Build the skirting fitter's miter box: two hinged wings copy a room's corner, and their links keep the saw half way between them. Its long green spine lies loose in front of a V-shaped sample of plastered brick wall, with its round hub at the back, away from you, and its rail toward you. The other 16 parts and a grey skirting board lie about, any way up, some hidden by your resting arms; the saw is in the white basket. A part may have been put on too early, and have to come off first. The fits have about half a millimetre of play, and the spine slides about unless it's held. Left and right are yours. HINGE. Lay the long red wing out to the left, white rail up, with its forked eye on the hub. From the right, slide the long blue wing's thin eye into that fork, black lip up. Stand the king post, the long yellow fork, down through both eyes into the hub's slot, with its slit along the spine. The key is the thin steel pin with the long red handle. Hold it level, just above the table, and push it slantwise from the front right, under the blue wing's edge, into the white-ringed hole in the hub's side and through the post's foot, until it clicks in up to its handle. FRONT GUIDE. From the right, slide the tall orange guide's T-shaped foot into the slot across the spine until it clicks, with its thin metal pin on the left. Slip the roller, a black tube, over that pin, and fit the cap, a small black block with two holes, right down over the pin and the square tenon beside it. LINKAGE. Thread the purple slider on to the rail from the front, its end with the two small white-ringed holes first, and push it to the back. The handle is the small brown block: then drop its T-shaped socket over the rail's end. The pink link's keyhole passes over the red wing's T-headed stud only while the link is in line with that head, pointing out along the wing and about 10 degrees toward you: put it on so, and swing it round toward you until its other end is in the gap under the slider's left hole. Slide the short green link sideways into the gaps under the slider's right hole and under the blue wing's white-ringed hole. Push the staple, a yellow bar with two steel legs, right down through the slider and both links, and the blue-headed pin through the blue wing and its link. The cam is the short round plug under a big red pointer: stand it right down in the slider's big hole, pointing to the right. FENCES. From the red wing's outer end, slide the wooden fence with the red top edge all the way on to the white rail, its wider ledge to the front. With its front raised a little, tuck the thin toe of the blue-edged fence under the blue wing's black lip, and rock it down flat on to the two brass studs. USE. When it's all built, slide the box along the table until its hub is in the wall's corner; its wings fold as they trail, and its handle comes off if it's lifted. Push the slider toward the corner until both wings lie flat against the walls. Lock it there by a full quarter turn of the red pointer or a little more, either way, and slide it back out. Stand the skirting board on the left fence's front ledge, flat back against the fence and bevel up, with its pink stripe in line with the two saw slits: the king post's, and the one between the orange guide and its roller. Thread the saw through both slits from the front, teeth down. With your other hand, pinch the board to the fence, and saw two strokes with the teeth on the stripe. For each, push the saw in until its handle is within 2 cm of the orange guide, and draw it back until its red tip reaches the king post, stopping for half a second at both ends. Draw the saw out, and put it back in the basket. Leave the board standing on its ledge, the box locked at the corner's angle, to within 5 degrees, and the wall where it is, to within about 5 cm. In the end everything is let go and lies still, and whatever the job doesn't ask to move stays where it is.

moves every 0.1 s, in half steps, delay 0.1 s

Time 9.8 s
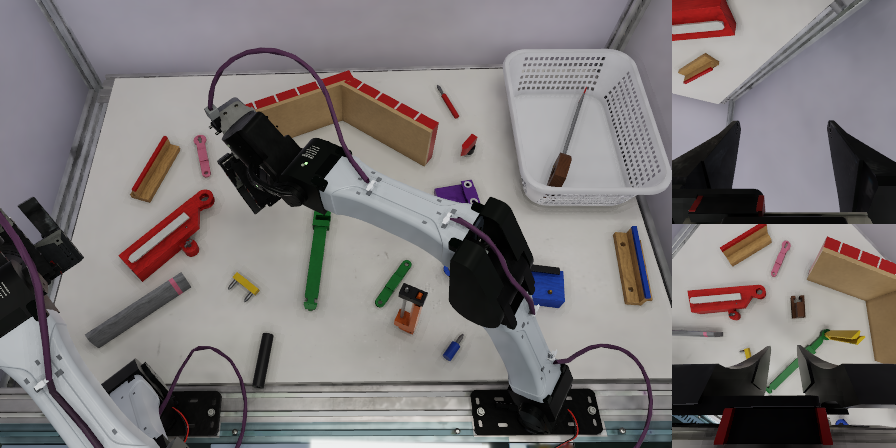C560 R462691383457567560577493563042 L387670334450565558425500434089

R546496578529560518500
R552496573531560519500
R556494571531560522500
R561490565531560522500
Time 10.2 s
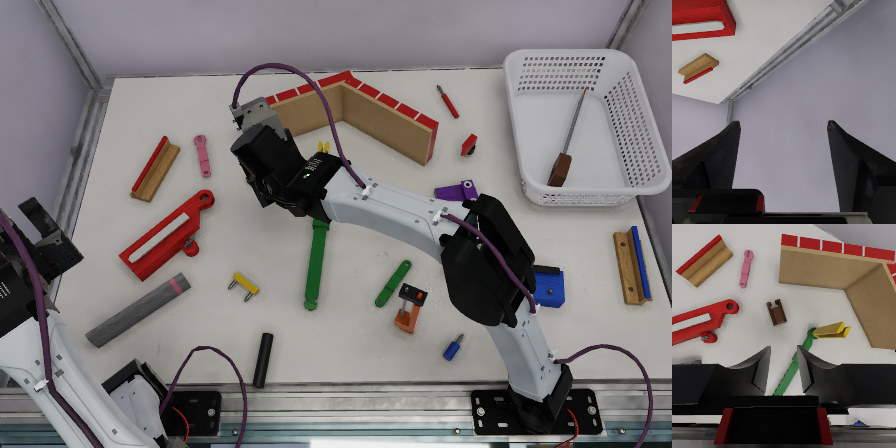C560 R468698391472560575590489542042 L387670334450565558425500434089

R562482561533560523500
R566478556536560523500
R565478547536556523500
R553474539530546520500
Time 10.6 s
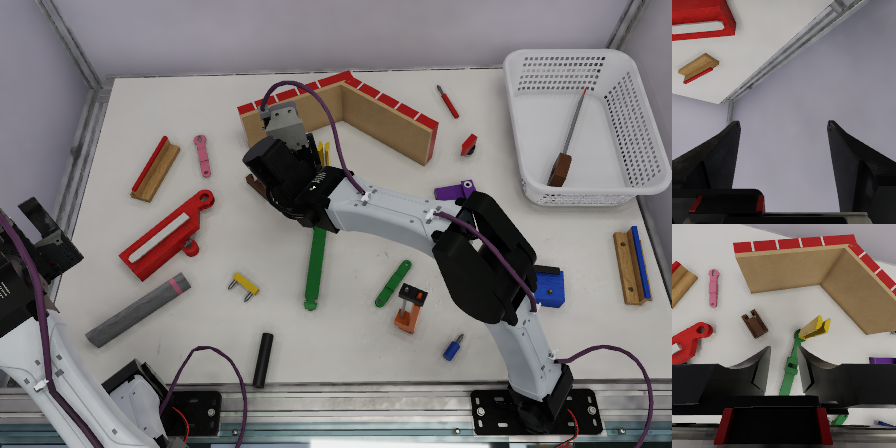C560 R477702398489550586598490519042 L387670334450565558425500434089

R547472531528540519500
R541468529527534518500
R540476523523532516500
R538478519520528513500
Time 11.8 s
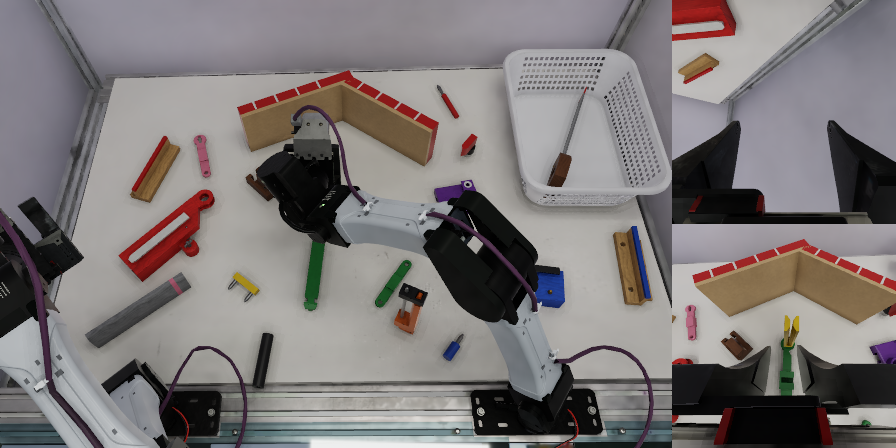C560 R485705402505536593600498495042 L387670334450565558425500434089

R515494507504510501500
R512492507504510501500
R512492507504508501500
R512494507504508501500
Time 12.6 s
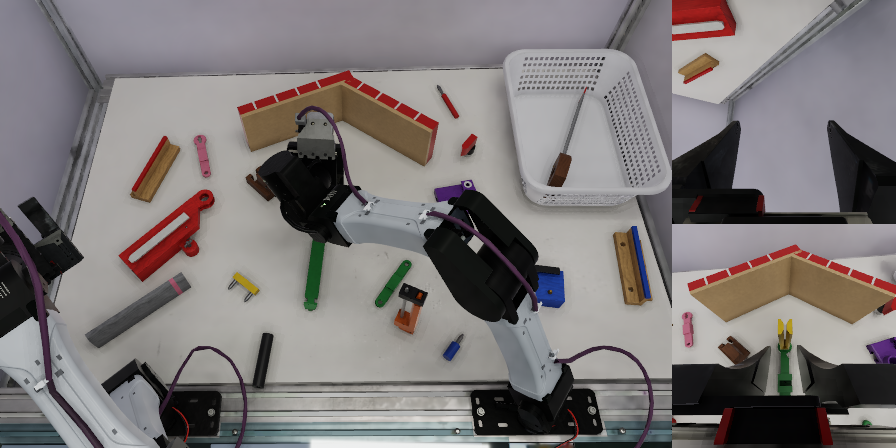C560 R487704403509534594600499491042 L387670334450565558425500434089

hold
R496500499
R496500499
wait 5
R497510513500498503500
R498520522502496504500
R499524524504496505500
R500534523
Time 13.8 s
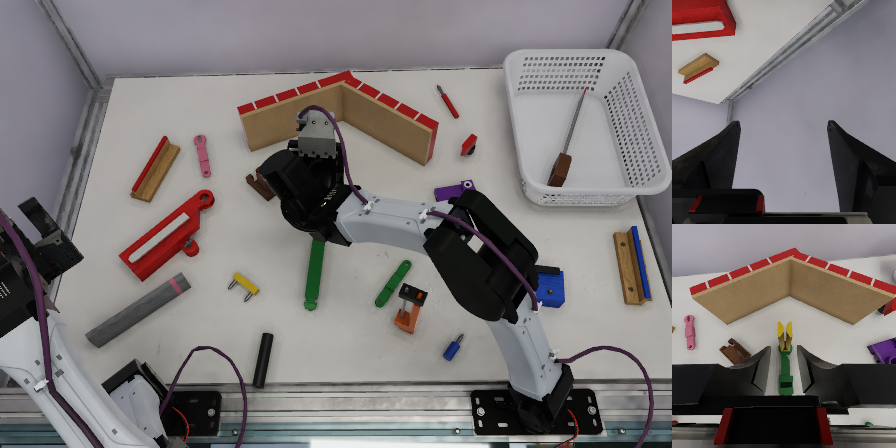C560 R487704405509533594599501490042 L387670334450565558425500434089

R499544514497494498500
R499550507494494495500
R499550502493494492500
R502546501493494492500
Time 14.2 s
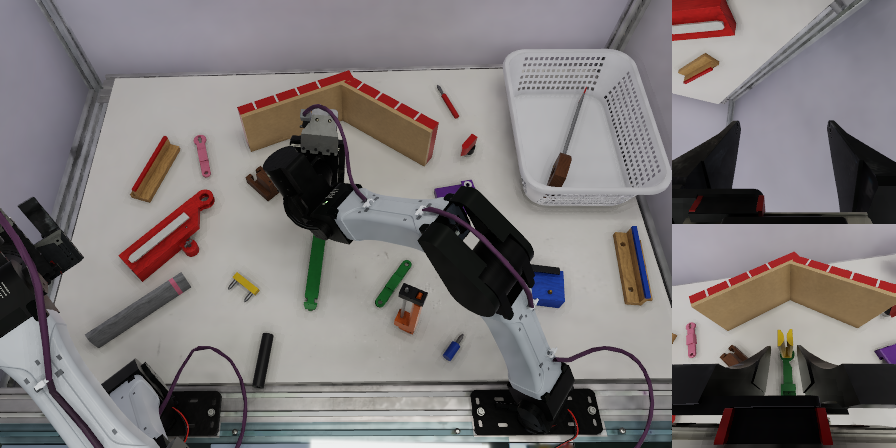C560 R487705408509531595599503489042 L387670334450565558425500434089

R503544502494494495500
R503540502494494495500
R505542504494494495500
R504546501493494492500
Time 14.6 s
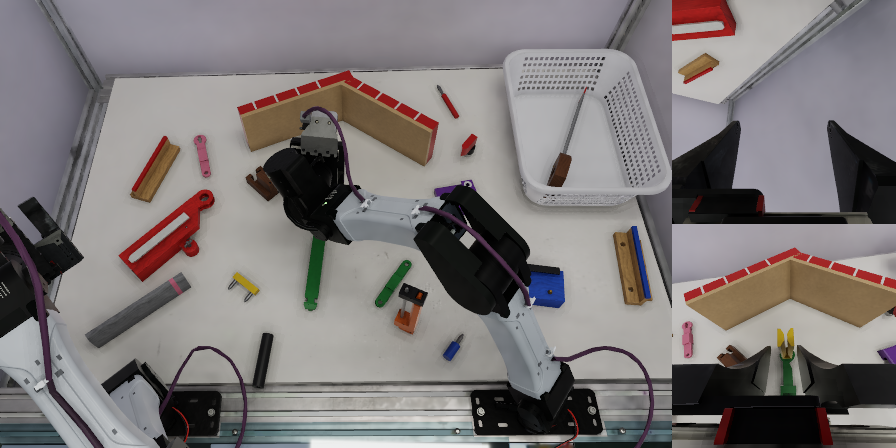C560 R487707408510531595599503489042 L387670334450565558425500434089

R504544498493494492500
R504542498493494492500
R505538496492494494500
R504536495492494494500
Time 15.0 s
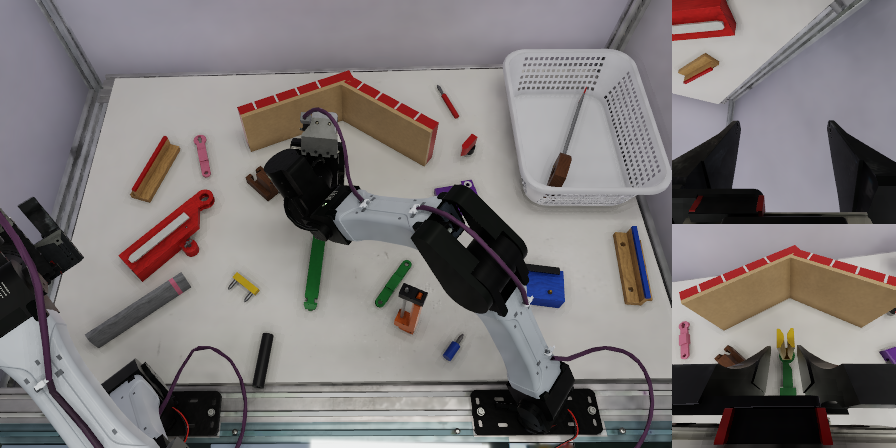C560 R487708409510531595599503489042 L387670334450565558425500434089

R504536495492494494500
R504536495492494494500
R505534496492494494500
R505526496495496494500
R501512498
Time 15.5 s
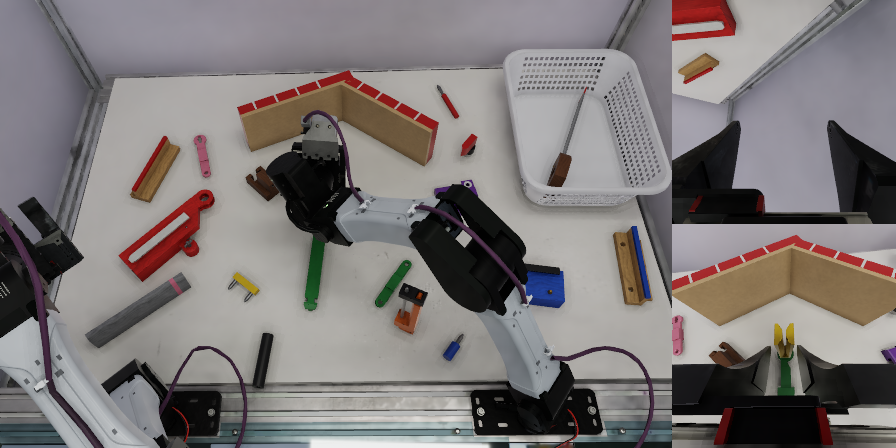C560 R488712408509534594600500491042 L387670334450565558425500434089

hold
R497494500
R497494500
R498494499
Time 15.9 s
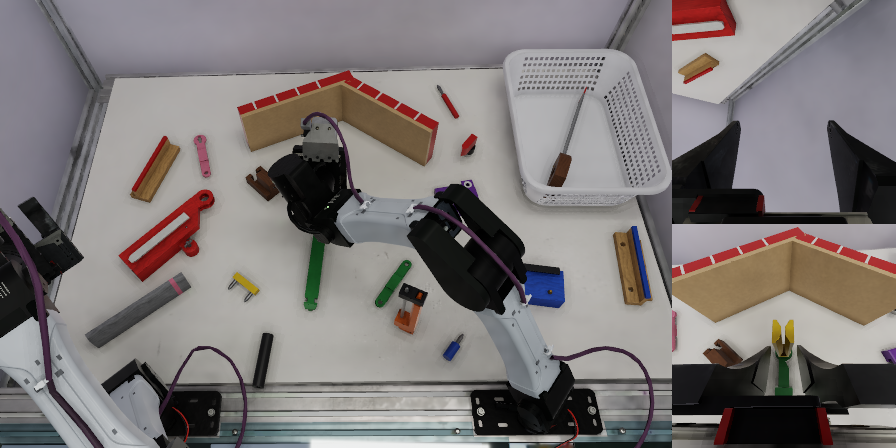C560 R488713408508534594600499492042 L387670334450565558425500434089

R498496499
R498496499
R498496499
R500496500
R500496500
R502496501
R500496500502500501460
R502496501502500501460
R500496500502500501474
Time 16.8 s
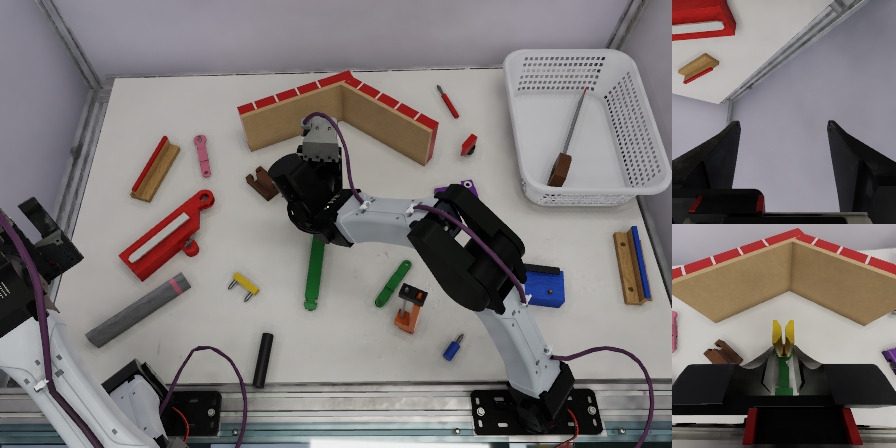C560 R488713408508534594600499492027 L387670334450565558425500434089

R500496500502500501483
R500496500502500501483
R500496500502500501483
hold
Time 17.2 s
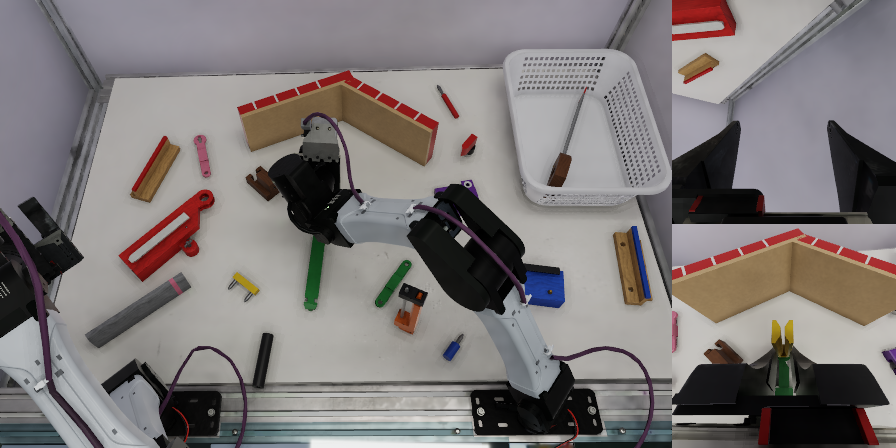C560 R488713408508534594600499492019 L387670334450565558425500434089

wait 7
R503496500498500499490
R504496498
R502492497
R502490497
R504484495
R505478496
R504472495
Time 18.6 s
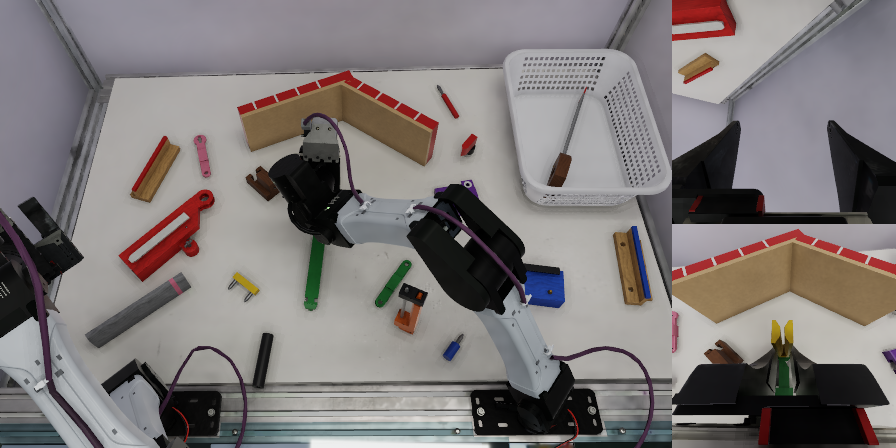C560 R488713409508534594600500492019 L387670334450565558425500434089

R505466496
R501458498
R499450502
R496454502
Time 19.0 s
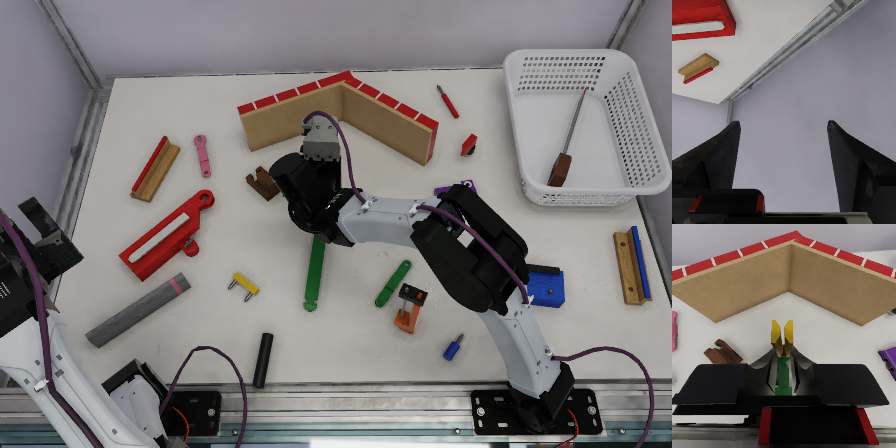C560 R489712408508534594600498492019 L387670334450565558425500434089

R493456502
R492456504504500505490
R491456505505500506490
R492456507505500506490
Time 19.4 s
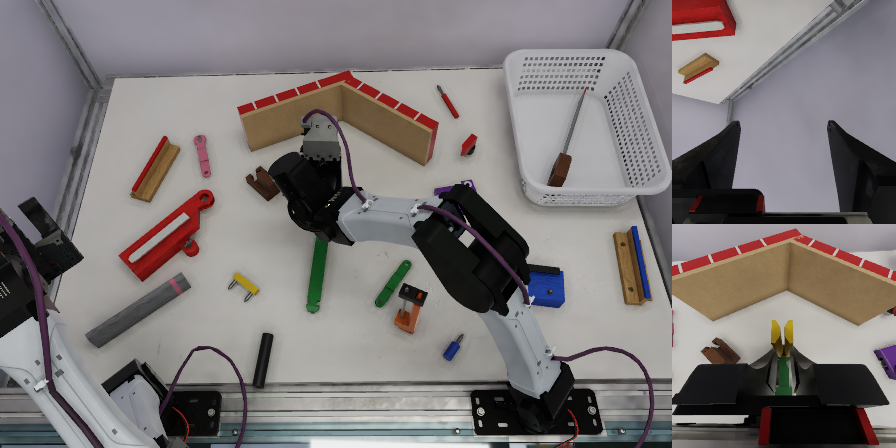C560 R489712407509536593600496492019 L387670334450565558425500434089

R492456507505500506490
R492456507505500506490
R491460505505500506490
R494472505504500505490
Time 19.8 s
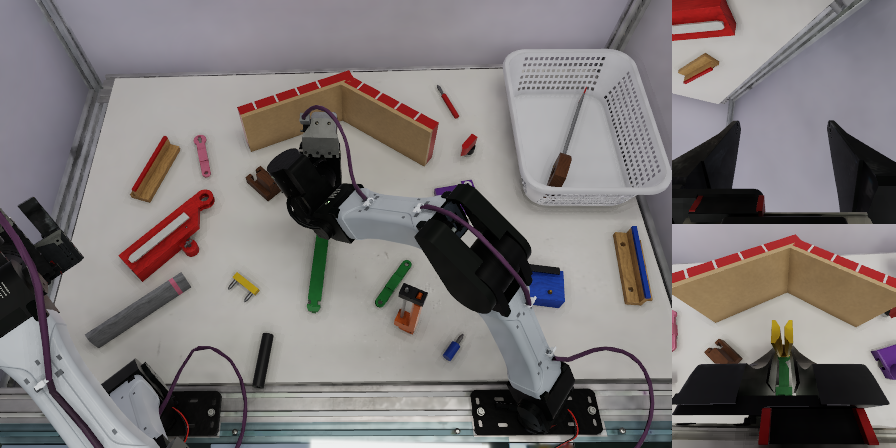C560 R489709408509535593600498492019 L387670334450565558425500434089

hold
R504522498
R505532496495500494490
R502530497495500496490
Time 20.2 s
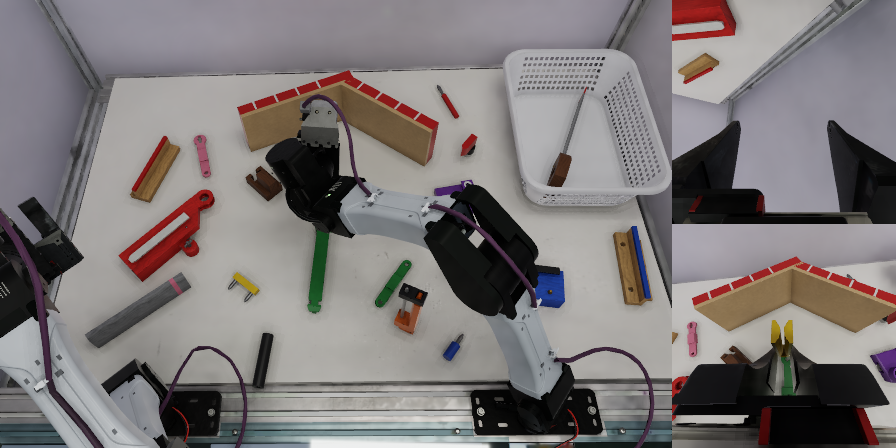C560 R488703409507532594600502492019 L387670334450565558425500434089

R504530498495500496490
R504530498495500496490
R502528497495500496490
R502528497495500496490
R502528497
R502522497
R502514497
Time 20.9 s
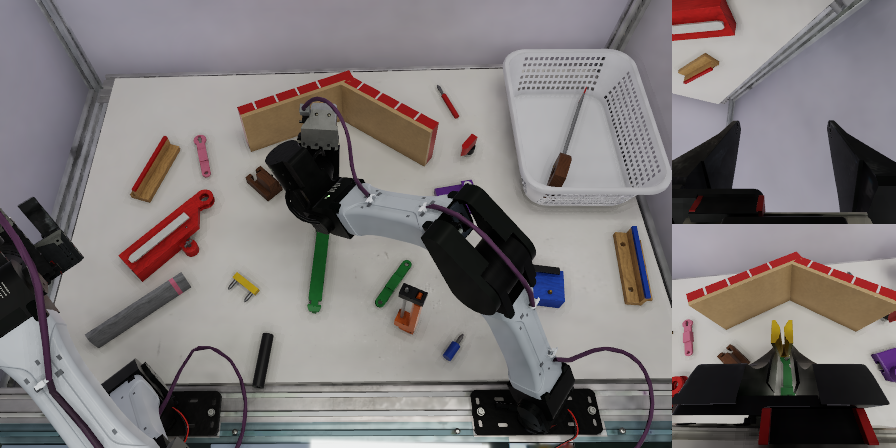C560 R488705409508533594600500492019 L387670334450565558425500434089

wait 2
R497496500
R497496500
R497496500
R499496502
R499496502
R499496502
R497496500
R497496500
R494478498
R491460495
R514450498493498487490
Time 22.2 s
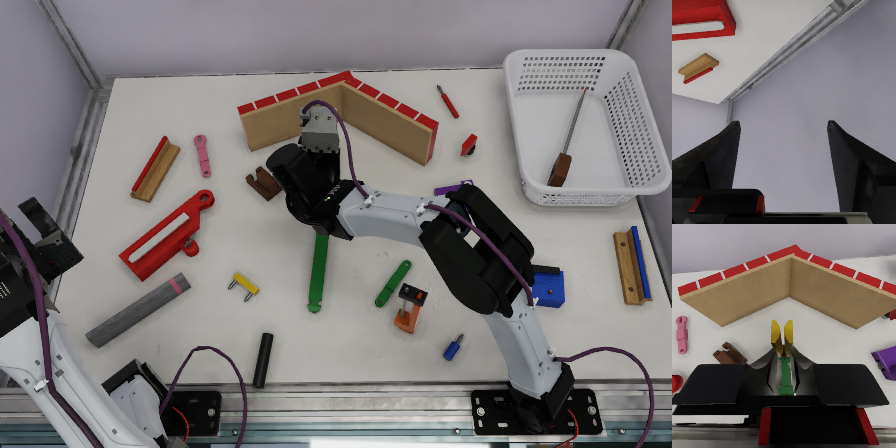C560 R489707408508535593600499491019 L387670334450565558425500434089

R536436505488494476490
R556432506483490467490
R570428501479488458490
R578426497477486457490
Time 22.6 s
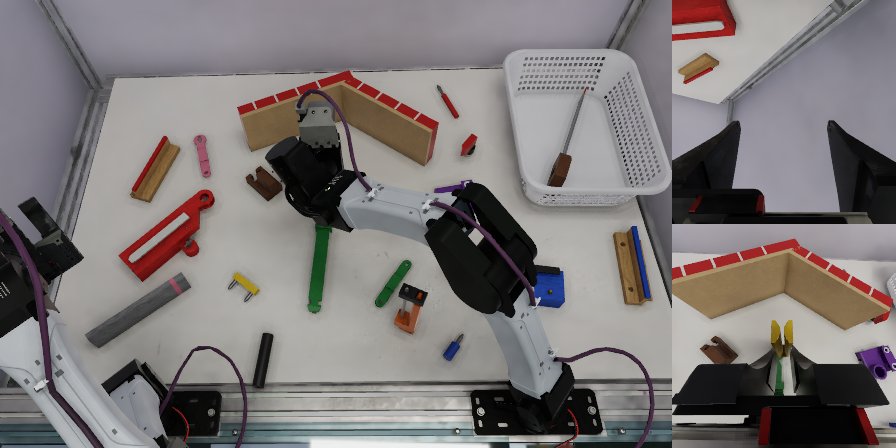C560 R493706408511542590599486495019 L387670334450565558425500434089

R575428492476484456490
R573442483473480456490
R576452480470480457490
R578458477469478456490
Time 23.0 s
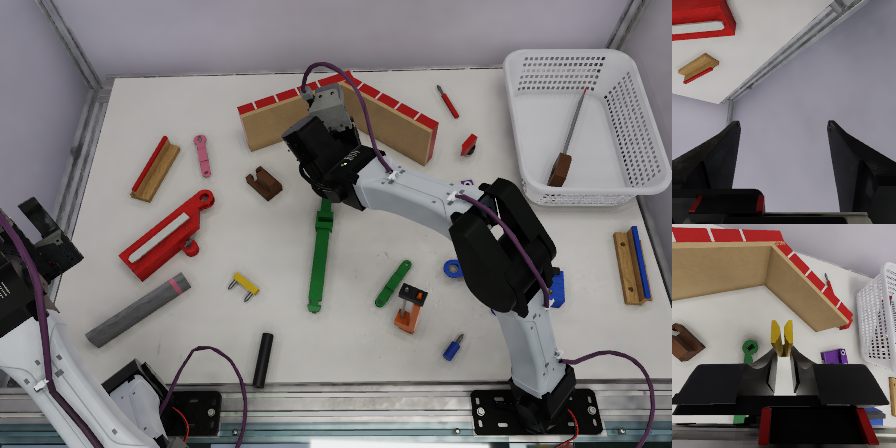C560 R503702407515551585594466504019 L387670334450565558425500434089

R578458477467478457490
R578456474468478460490
R578454472467476462490
R577454469467476464490
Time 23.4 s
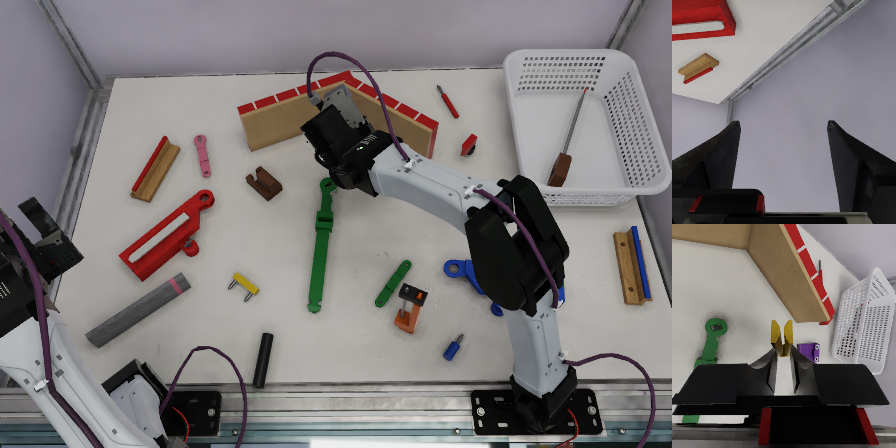C560 R515703404520563575583449520019 L387670334450565558425500434089

R577456466466474466490
R577456463464474467490
R576458460463474466490
R576460458462472468490
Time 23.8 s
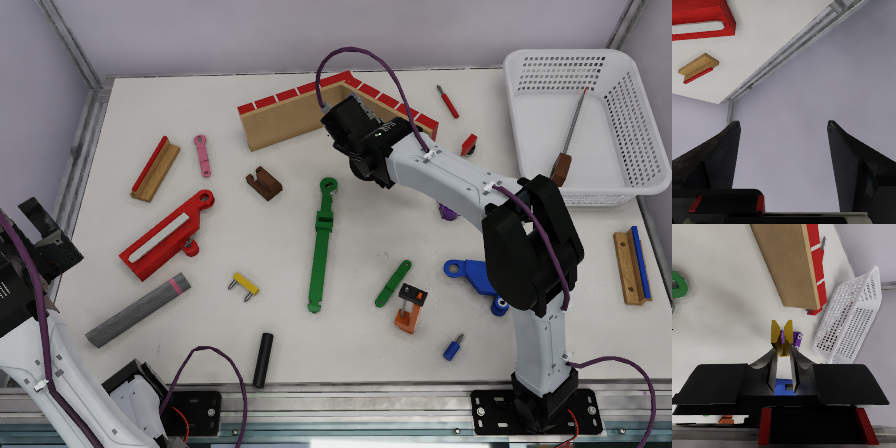C560 R526702399525572564571441539019 L387670334450565558425500434089

R577462456459472471490
R577462453458472473490
R576464450457472474490
R575468449457470477490
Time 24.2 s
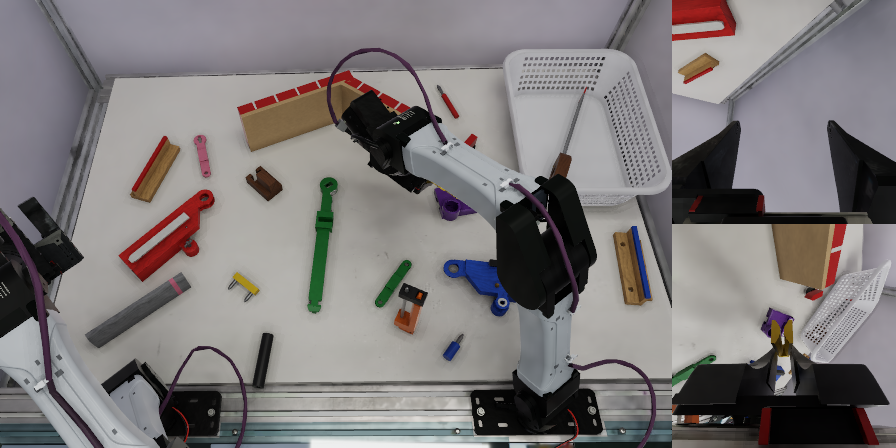C560 R537702394530581551557442559019 L387670334450565558425500434089

R570474448455470480490
R570480445453470482490
R570488443449470481490
R568502441448468482490
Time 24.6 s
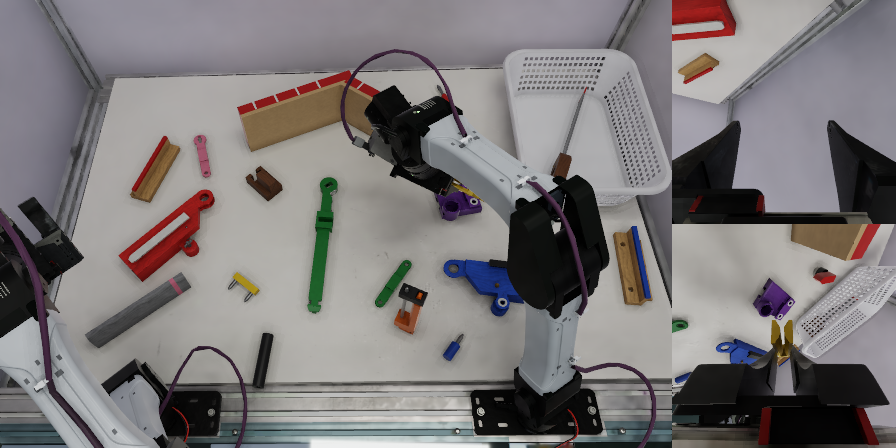C560 R546701389532586539546450574019 L387670334450565558425500434089

R566512440444468484490
R566534445443468489490
R562548449442468490490
R545538461456476494490
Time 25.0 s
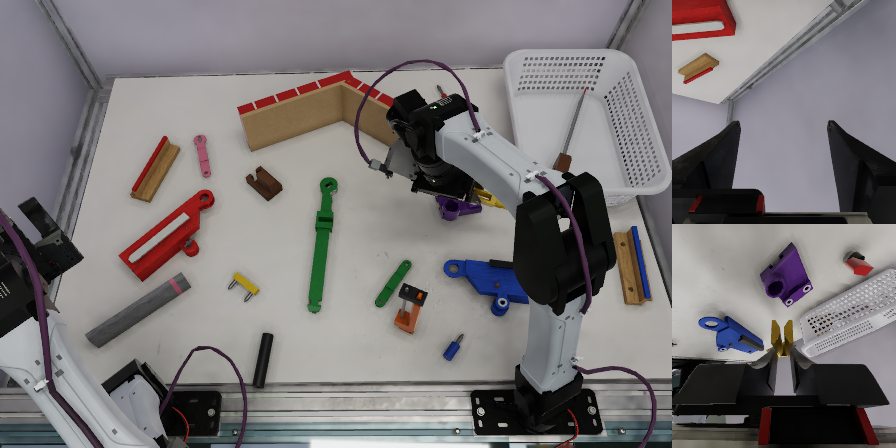C560 R555704384534591522533466588019 L387670334450565558425500434089

R536548467458478495490
R529556472461478498490
R529568472460480497490
R528562476465484496490
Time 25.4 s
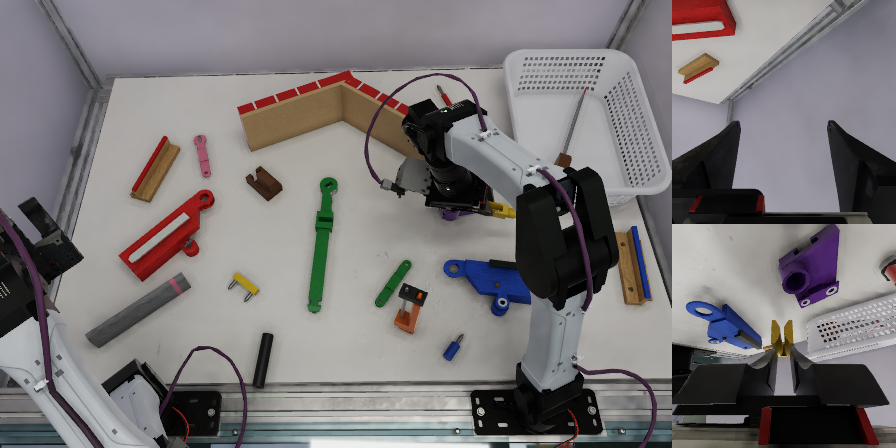C560 R561712379534594508523484596019 L387670334450565558425500434089

R518550483476488499490
R510540487484490501490
R507534488486492502490
R509530489487494500490
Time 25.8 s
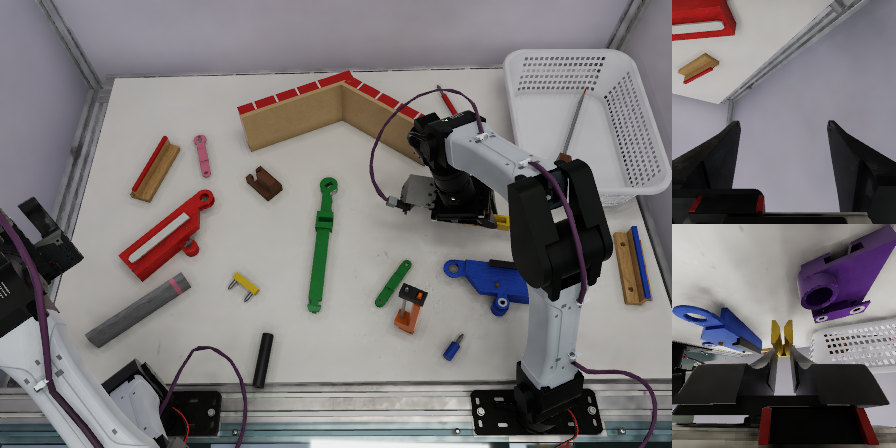C560 R563718378535594500519492598019 L387670334450565558425500434089

R509530489487494500490
R510528487488496499490
R508528486488496499490
R510526487488496499490
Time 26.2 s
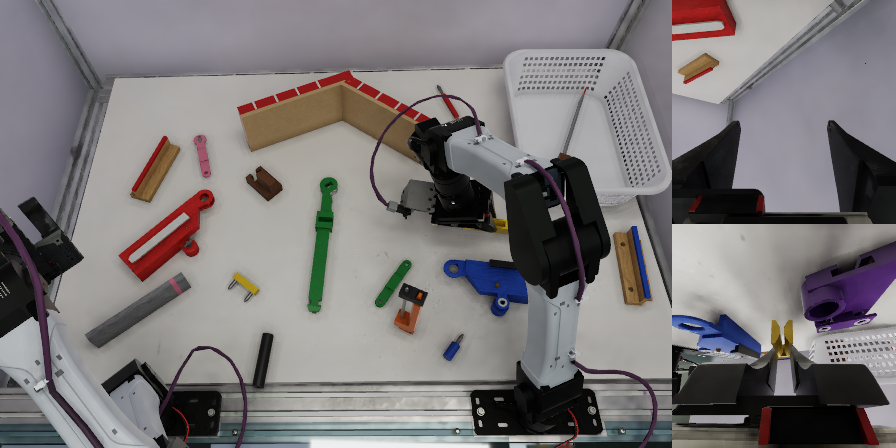C560 R564722378534594499518494598019 L387670334450565558425500434089

R510522487488496499490
R508516486490496500490
R508510486490496500490
R507508485490498500490
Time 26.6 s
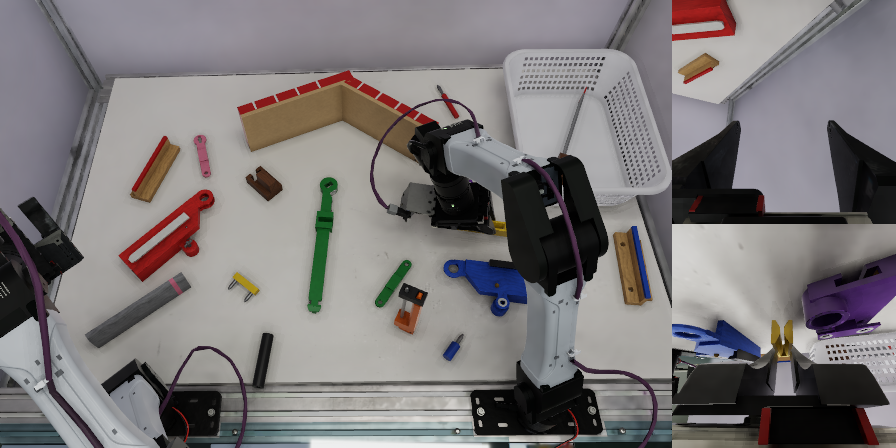C560 R564725378534594499517495598019 L387670334450565558425500434089

R508506486491498498490
R508504486491498498490
R508504486491498498490
R506502489491498498490
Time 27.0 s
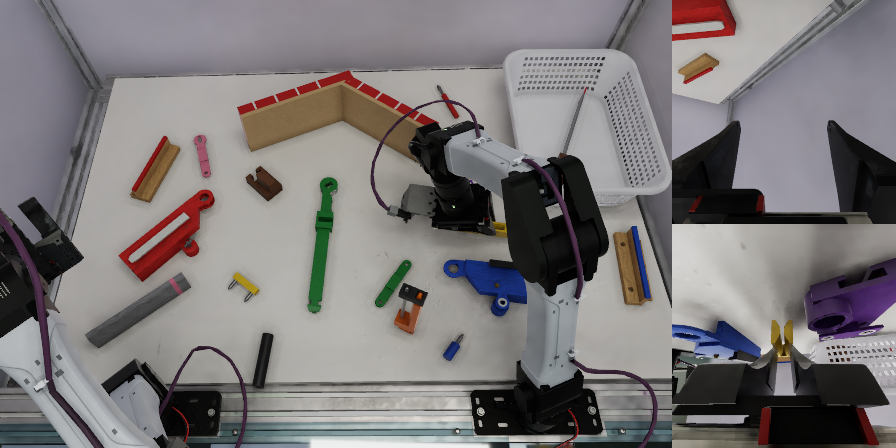C560 R564725378534594498517496599019 L387670334450565558425500434089

R503502490494498498490
R503500490494500498490
R503498492
R501498496
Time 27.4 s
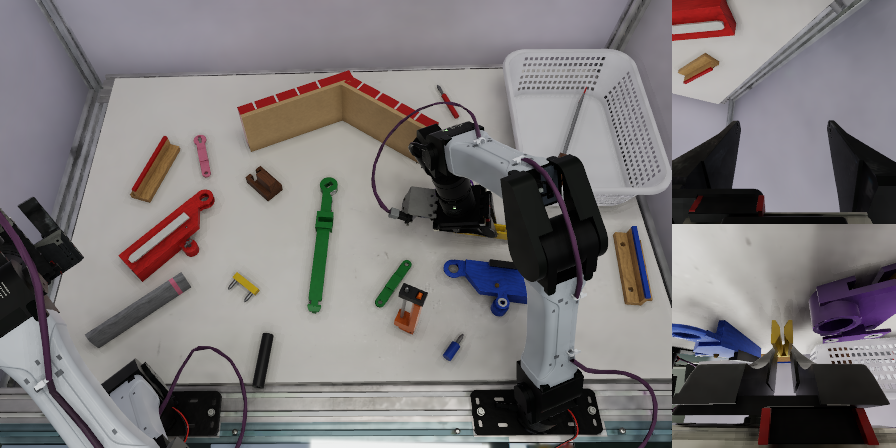C560 R565726377534594496516498599019 L387670334450565558425500434089

hold
hold
hold
hold
